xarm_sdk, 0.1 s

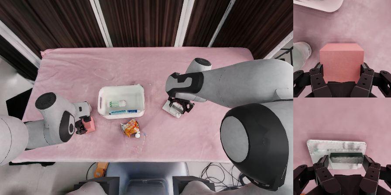R 433 -189 31, -28 20 -94, -59 -80 0, 64. L 347 311 59, 0 0 -100, -95 -30 0, 61. Camera 146 -40 862, 40 2 -92, -1 -100 -3
right.set_servo_cartesian([432.5, -188.8, 31.3, 179.9, 20.0, -36.5])
right.set_gripper_position(644)
left.set_servo_cartesian([346.9, 310.8, 59.2, -180.0, 0.2, -72.7])
left.set_gripper_position(606)

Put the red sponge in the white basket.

right.set_servo_cartesian([432.2, -188.6, 22.7, 179.9, 19.9, -36.5])
right.set_gripper_position(784)
left.set_servo_cartesian([345.6, 310.6, 81.8, -180.0, 0.2, -72.7])
left.set_gripper_position(207)
